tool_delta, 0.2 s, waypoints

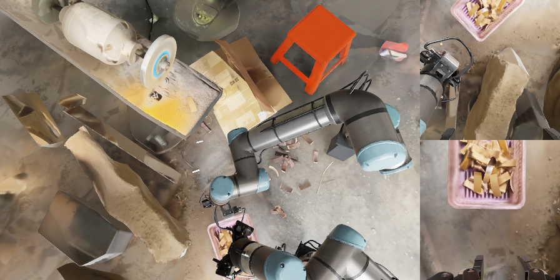R 40 1406 166, 0 100 -2, -94 -1 -34, 39. L 38 1038 1, -40 90 18, -40 0 -91, 87. Camera 1716, 0 96 29, 100 0 0

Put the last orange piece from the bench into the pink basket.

R447502449501498501500 L500500500500500500501
